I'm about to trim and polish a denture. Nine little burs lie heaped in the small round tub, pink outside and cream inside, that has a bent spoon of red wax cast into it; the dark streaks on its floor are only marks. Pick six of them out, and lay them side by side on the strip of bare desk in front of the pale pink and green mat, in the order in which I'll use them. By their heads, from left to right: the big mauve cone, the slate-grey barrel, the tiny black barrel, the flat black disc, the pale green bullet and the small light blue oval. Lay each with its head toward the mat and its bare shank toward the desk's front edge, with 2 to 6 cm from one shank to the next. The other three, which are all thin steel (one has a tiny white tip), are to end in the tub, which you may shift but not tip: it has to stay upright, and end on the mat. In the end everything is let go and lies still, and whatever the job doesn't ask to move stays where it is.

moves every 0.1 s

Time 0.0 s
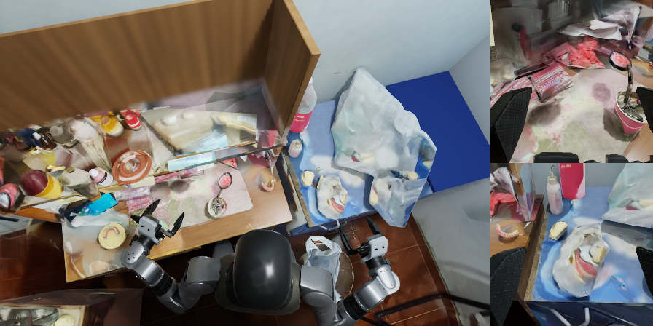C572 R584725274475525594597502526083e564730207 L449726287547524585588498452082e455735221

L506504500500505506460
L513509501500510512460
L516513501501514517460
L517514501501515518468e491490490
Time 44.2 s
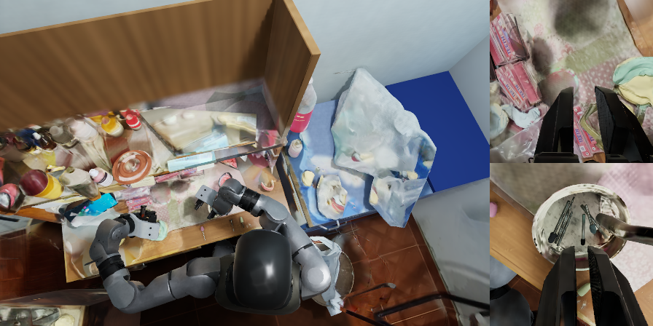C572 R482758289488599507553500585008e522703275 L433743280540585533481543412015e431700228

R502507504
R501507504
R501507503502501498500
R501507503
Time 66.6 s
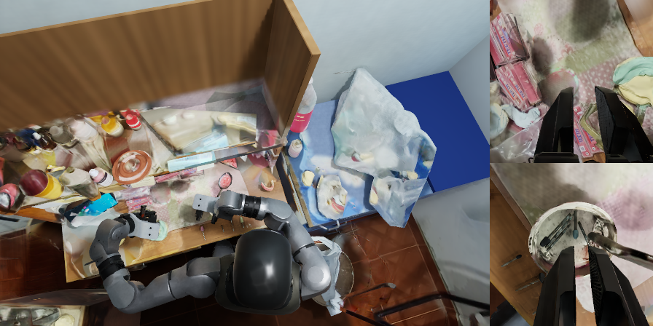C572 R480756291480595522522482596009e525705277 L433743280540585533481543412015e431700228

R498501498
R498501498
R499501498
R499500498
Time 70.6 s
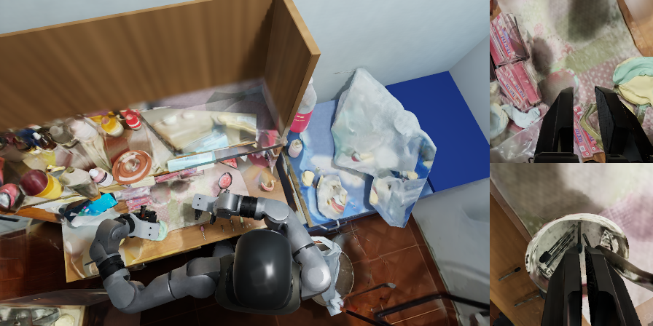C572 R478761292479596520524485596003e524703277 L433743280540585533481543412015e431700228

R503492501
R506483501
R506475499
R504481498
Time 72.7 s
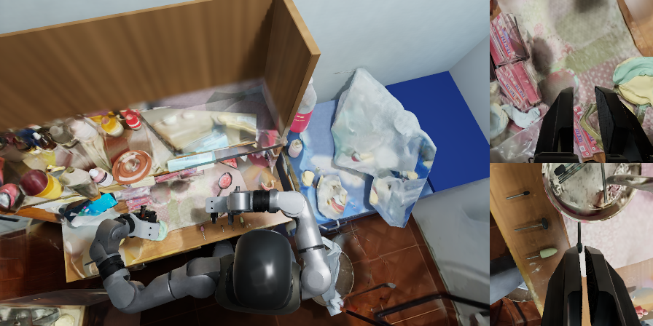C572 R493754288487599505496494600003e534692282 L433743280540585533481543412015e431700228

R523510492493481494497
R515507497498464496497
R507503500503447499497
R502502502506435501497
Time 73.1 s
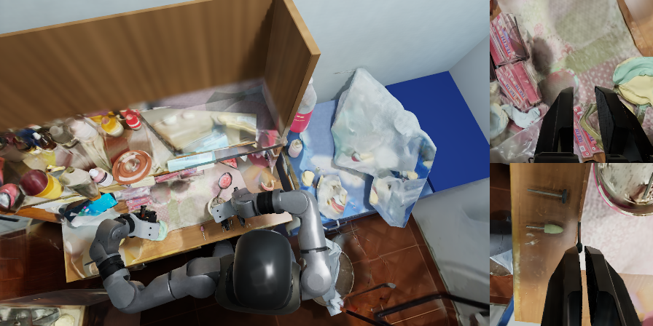C572 R497755286489599498451497587003e536687282 L433743280540585533481543412015e431700228

R502503501506432501497
R502503501506431501497
R502502501506431500497e509505502
R510504500501449499497e511510503
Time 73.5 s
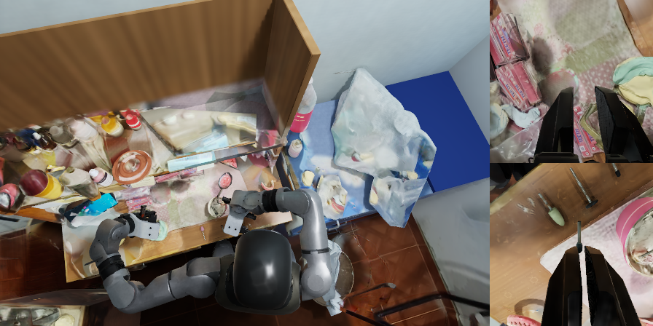C572 R498757284490599493403492524003e539685282 L433743280540585533481543412015e431700228

R517506501498467497497
R521507499495478496497
R522510497493481496497
R521513497492482496497
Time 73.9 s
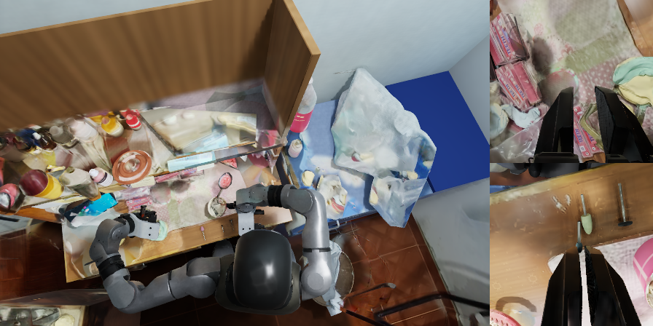C572 R504759283496598483400496495003e542688283 L433743280540585533481543412015e431700228

R519514498493483497497
R513511501496488497497
R508511502497492498497
R505512503498494498497
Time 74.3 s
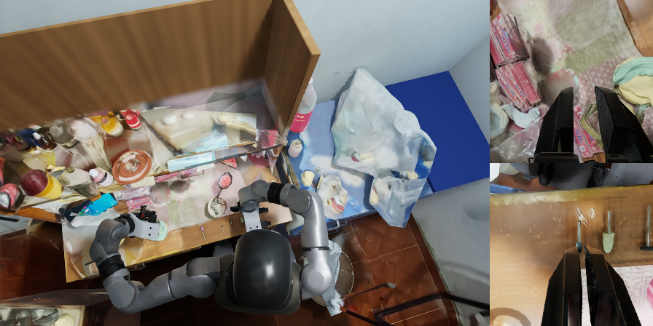C572 R508763281502597476402497481003e541693283 L433743280540585533481543412015e431700228

R505512503498495499497
R504510504499496499497
R503507504
R502506503
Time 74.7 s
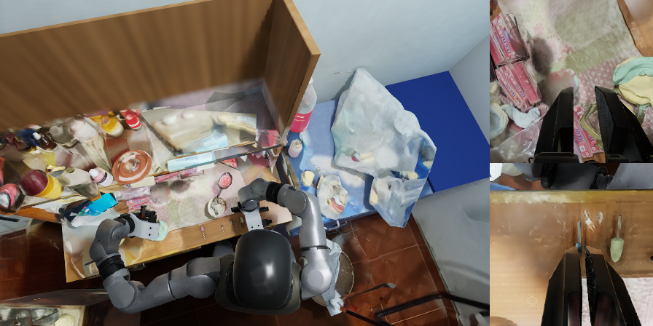C572 R509766282503596474403497476003e540696283 L433743280540585533481543412015e431700228

R502507503
R502508503
R502508503
R502507503
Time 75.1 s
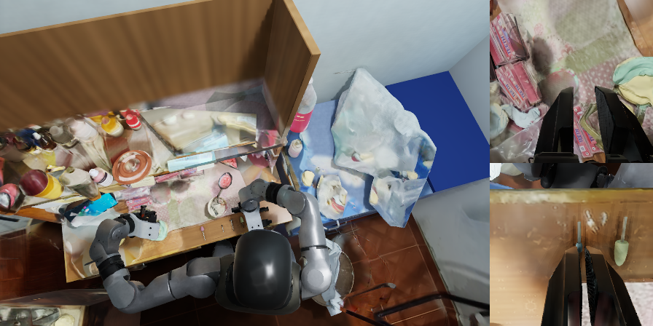C572 R509768282503596474403497476003e540698283 L433743280540585533481543412015e431700228

R501505503
R501503503
R501502503
R502502502
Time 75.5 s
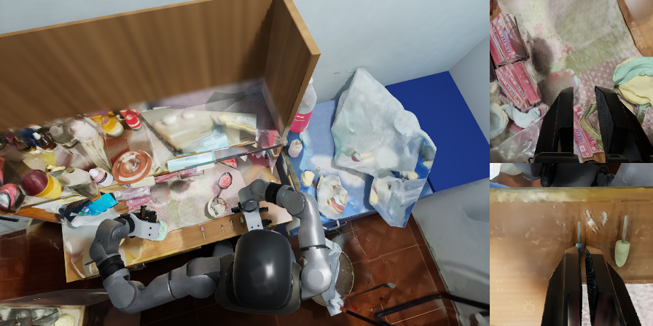C572 R509769282503596474403497476003e539698282 L433743280540585533481543412015e431700228

R502502502
R502502502
R501502502
R501501502
hold
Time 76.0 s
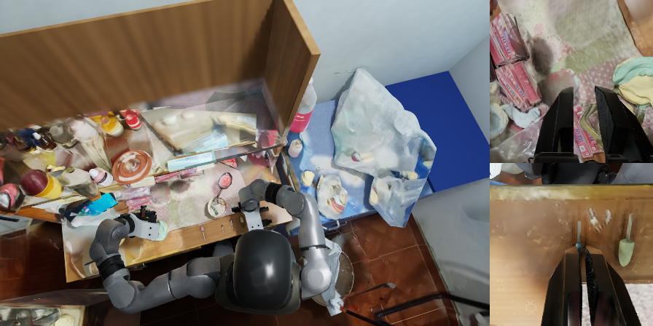C572 R509769282504597474403498476003e539698282 L433743280540585533481543412015e431700228

hold
hold
R500499500500500500514
R500499500500500500506
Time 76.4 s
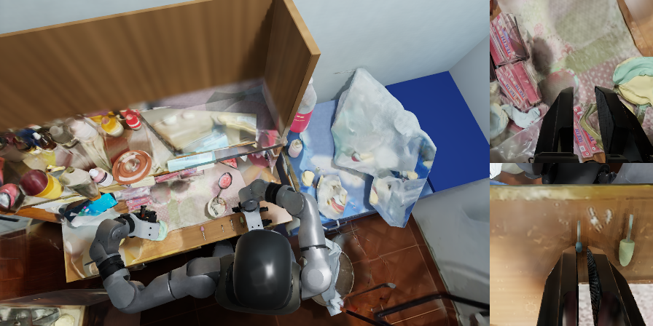C572 R509769282504597474403498476009e539698282 L433743280540585533481543412015e431700228

R497492501
R494485501
R489479500501507500500
R486478498501514500500
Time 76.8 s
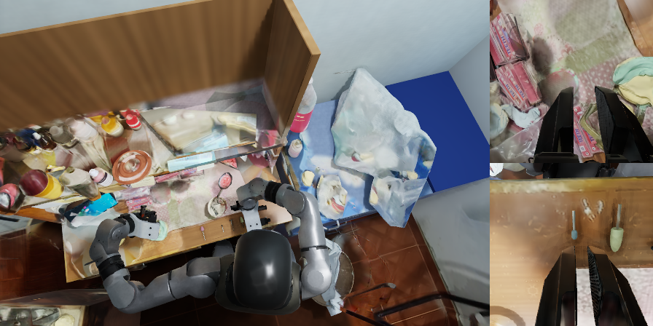C572 R508766284505597476403499477008e539695283 L433743280540585533481543412015e431700228

R484480499502520500500
R482483499502523500500
R480485500502524500500
R478486500502524500500
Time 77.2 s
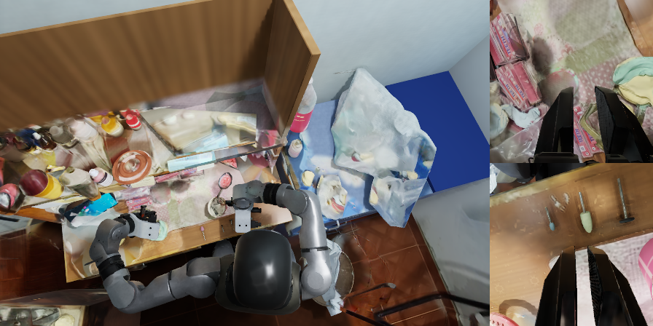C572 R503759284500598480400500502008e539690283 L433743280540585533481543412015e431700228

R477488501502524501500e495498499
R477490500501524501500e494501499
R476491501501524501500
R476491501501524501500
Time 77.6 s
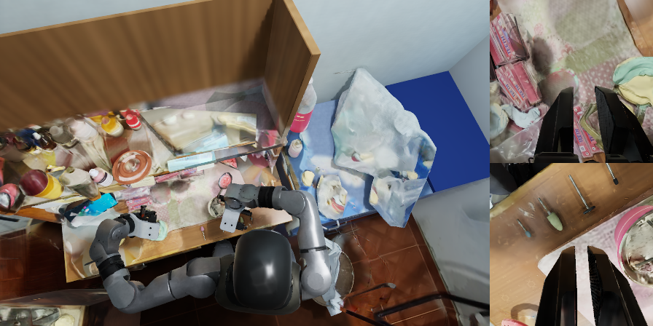C572 R494756285494599484406500533008e536690282 L433743280540585533481543412015e431700228

R475492502501524501500
R476493504501525502500
R475495504501525502500
R476495505501525502500
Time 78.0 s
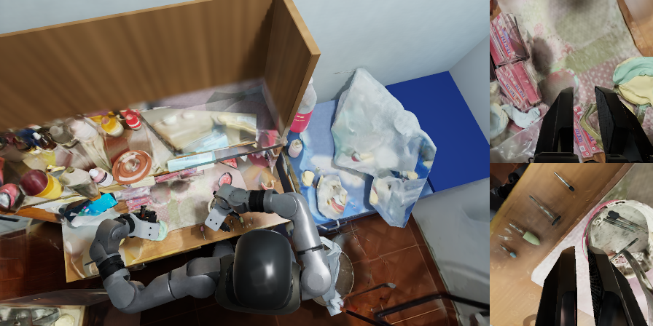C572 R486755285490599488418499558008e530690280 L433743280540585533481543412015e431700228

R484496503500517502500
R486497504500515502500
R486499503500514502500
R484499503500515502500
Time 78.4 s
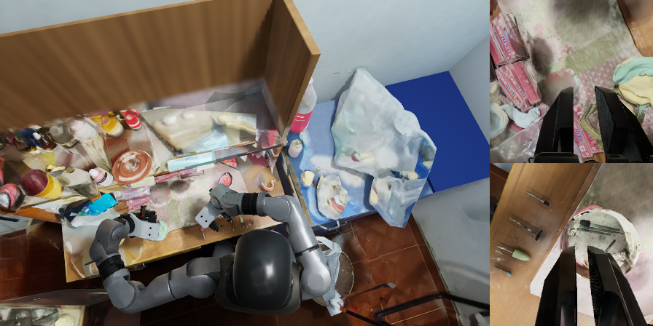C572 R481755286487599491430497571008e526691279 L433743280540585533481543412015e431700228

R490499502500511502500
R492501501499509501500
R493502500499507501500
R493503500499507501500
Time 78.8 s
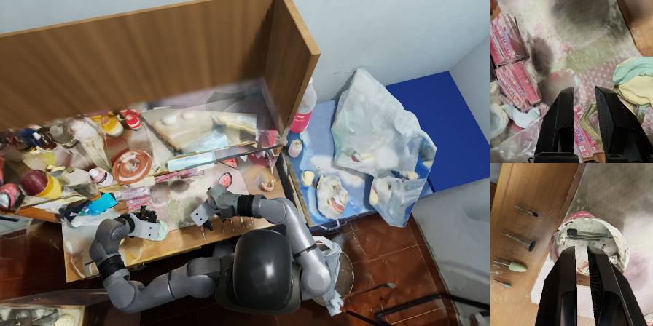C572 R478755287485599493437496578008e523693277 L433743280540585533481543412015e431700228

R494502500499506502500
R493503500499506501500
R493503500499506501500
R494502500499505501500
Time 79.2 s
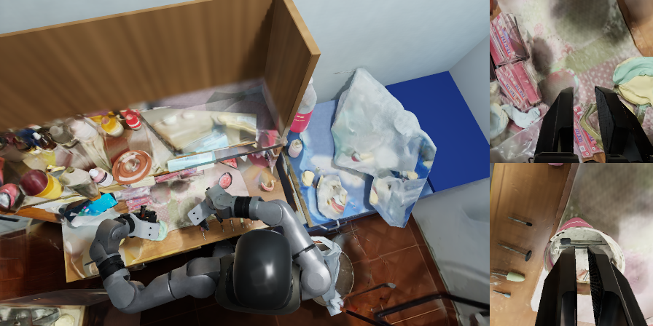C572 R476756287484599494442496582008e521694276 L433743280540585533481543412015e431700228

R498500500499503501500
R498500499
R499500498
hold
R499500498
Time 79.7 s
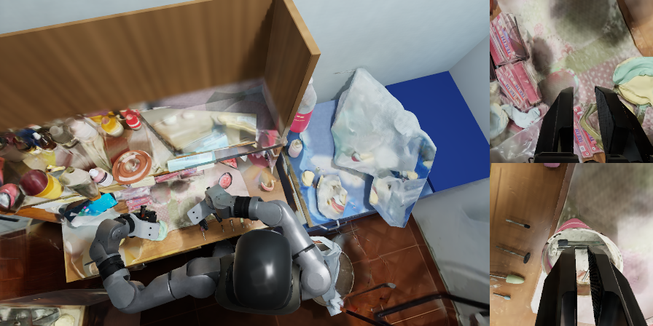C572 R476756287484598494444496583008e521695276 L433743280540585533481543412015e431700228

R499502499499501500492
R499505499499500500492
R499506500
R499506500
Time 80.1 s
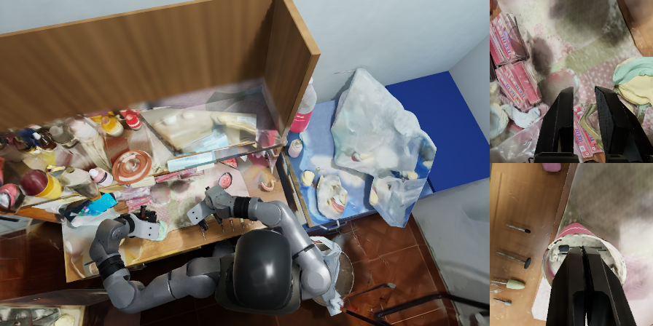C572 R475758287483598492444497583000e521695276 L433743280540585533481543412015e431700228

R500506501
R500506501
R500506502
R500504502
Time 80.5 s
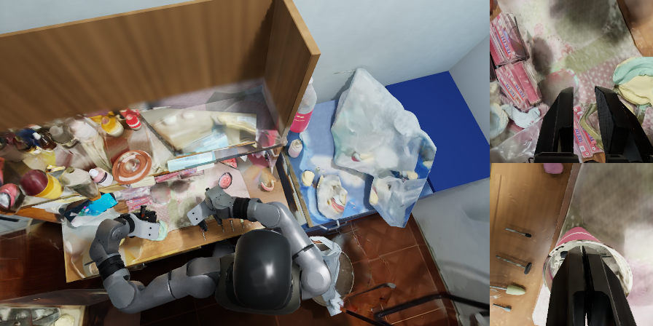C572 R475760286483598491444498583000e520697275 L433743280540585533481543412015e431700228

R500502503
R500500502
R501500502
hold
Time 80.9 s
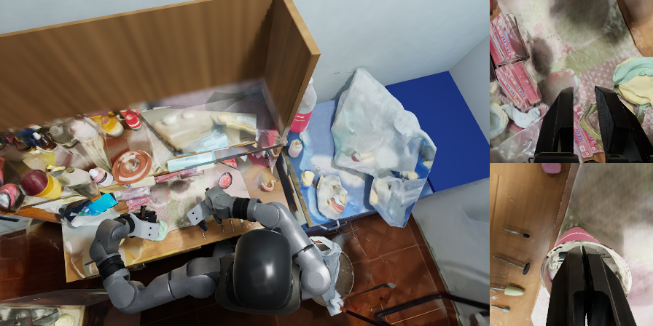C572 R475760286483598492444498583000e520697275 L433743280540585533481543412015e431700228

hold
R501500502
hold
hold
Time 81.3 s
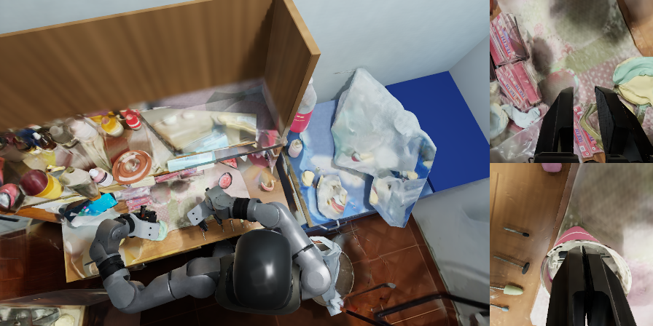C572 R475760286483598492444497583000e520697275 L433743280540585533481543412015e431700228

hold
R500501501
R500502501
R499503501
R499504499
R499505498
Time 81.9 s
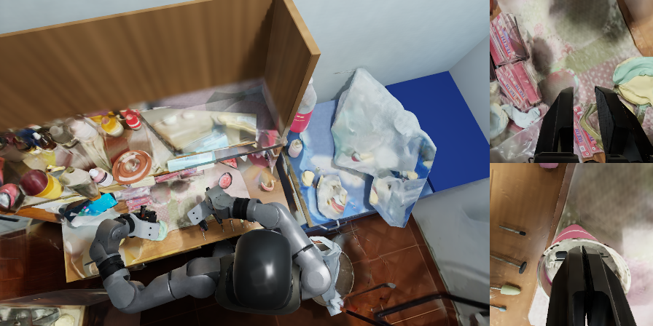C572 R475761287484598493444497583000e520698275 L433743280540585533481543412015e431700228

R499505498
R498504499
R500500500
hold
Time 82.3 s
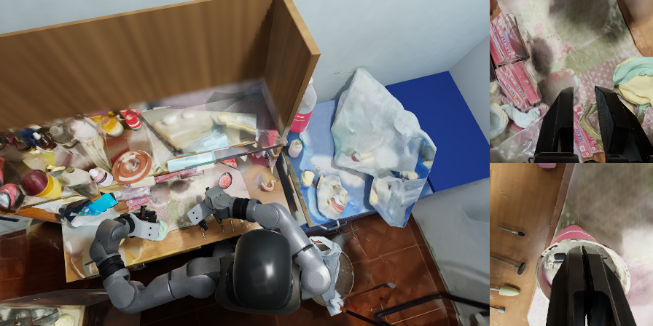C572 R475761287484598493444496583000e519698275 L433743280540585533481543412015e431700228

hold
hold
hold
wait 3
R501500500500498500500
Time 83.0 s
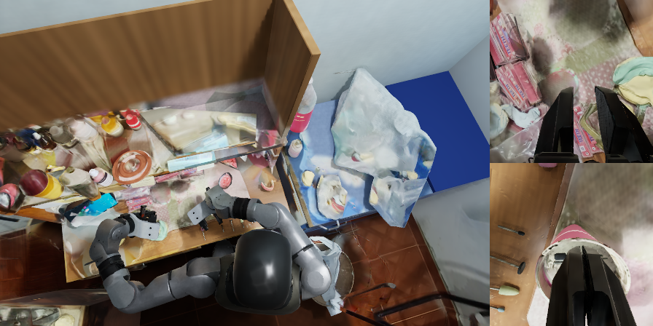C572 R475761287484598493444496583000e520698275 L433743280540585533481543412015e431700228

R503501501500495500500
R503501502502486501500
R504501503503480501500
R504501502504477501500
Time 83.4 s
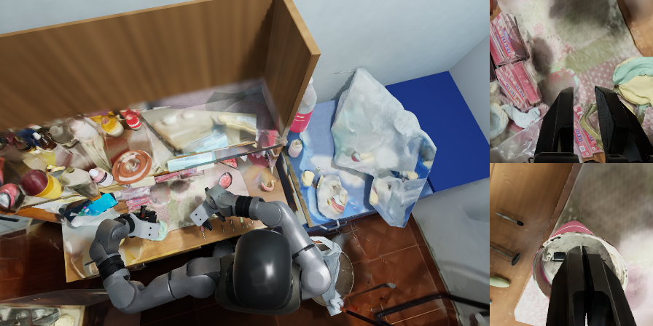C572 R476761288483598492434495575000e521698276 L433743280540585533481543412015e431700228

R504501502504476501500
R504501502504475501500
R505501502504475501500
R505501502504477501500
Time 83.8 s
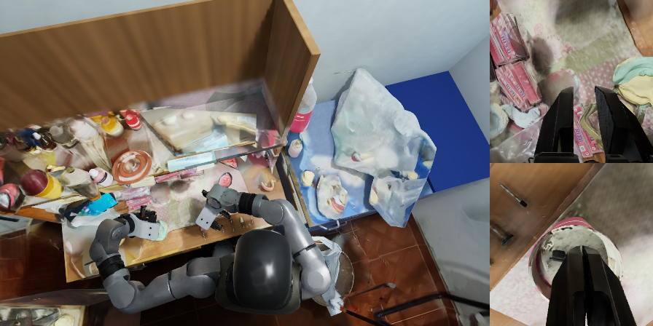C572 R477761288483598491414489550000e523697277 L433743280540585533481543412015e431700228

R504501502504479501500
R502498501503487500500
R500495501502494499500
R502487502
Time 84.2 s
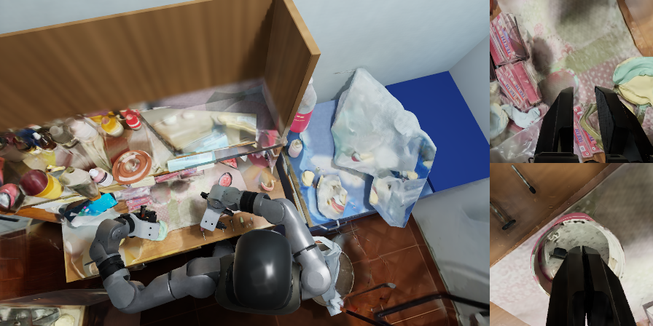C572 R478760289484598492408488537000e524696278 L433743280540585533481543412015e431700228

R504481503
R506480504
R506484505
R503490502e508499503
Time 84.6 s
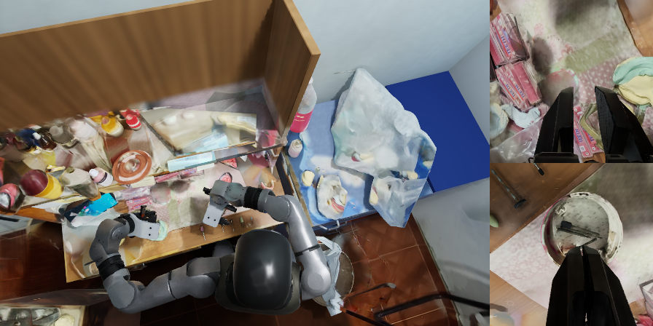C572 R481755291485599493408488536000e527692279 L433743280540585533481543412015e431700228

R499494500e504502502
R498497500
R498497502
R499498501
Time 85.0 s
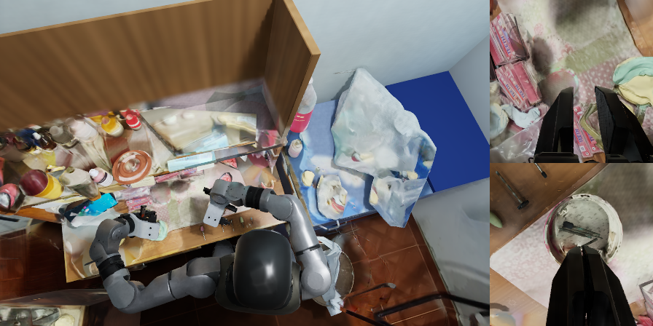C572 R481754291485598492407489536000e528693280 L433743280540585533481543412015e431700228

R499498501
hold
hold
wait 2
R500492500500500500516
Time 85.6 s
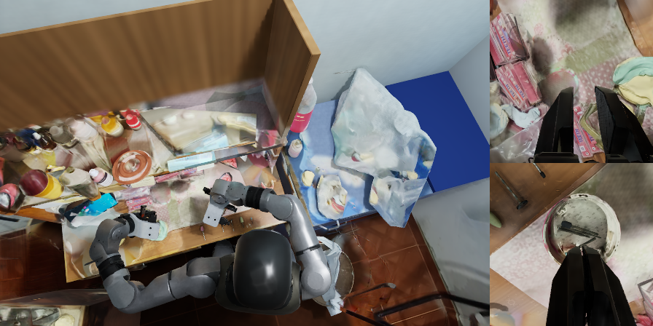C572 R481753291484598492407488536002e528692280 L433743280540585533481543412015e431700228

R500485500500500500516
R500475499500497502511
R500468497499494504500
R512470496500488506500 L506502502498502499500
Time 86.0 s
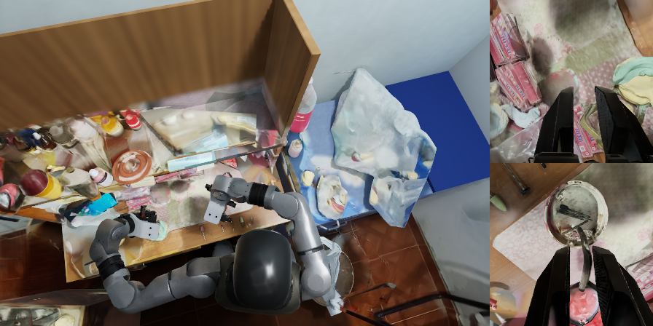C572 R483744293482598494406485532015e532687281 L433743280540585533481543412015e431700228

R524476495501485507500 L513504504497504498500
R522486495501486506500 L513504503497504498500
R523495494502485506500 L521506505495507496500
R528501496503484506500 L527508508493510495500
